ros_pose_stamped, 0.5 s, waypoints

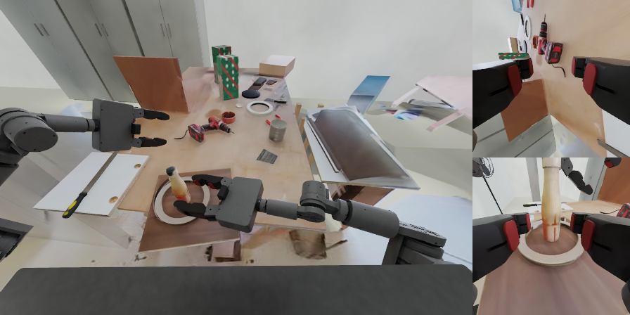R 495 196 109, 34 90 -25, 93 -36 0, 106. L 806 368 196, 74 -36 -57, -51 26 -82, 106. Base. Head 0 46. Camera 138 2 657, 71 0 -71, 0 -100 -1
right_pose: {position: {x: 0.4951, y: 0.1959, z: 0.1086}, orientation: {x: -0.652, y: -0.449, z: -0.503, w: 0.348}}
right_gripper: {position: 0.1060}
left_pose: {position: {x: 0.8063, y: 0.3679, z: 0.1961}, orientation: {x: -0.468, y: 0.754, z: -0.391, w: 0.246}}
left_gripper: {position: 0.1059}
base: {forward: 0.0000, left: 0.0000, turn_left: 0.000}
head: {pan: 0.000, tilt: 0.797}

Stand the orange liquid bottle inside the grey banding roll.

right_pose: {position: {x: 0.4758, y: 0.1398, z: 0.1164}, orientation: {x: -0.655, y: -0.451, z: -0.500, w: 0.343}}
left_pose: {position: {x: 0.8064, y: 0.3678, z: 0.1962}, orientation: {x: -0.466, y: 0.754, z: -0.391, w: 0.247}}
left_gripper: {position: 0.1054}
base: {forward: 0.0000, left: 0.0000, turn_left: -0.001}
head: {pan: 0.000, tilt: 0.793}
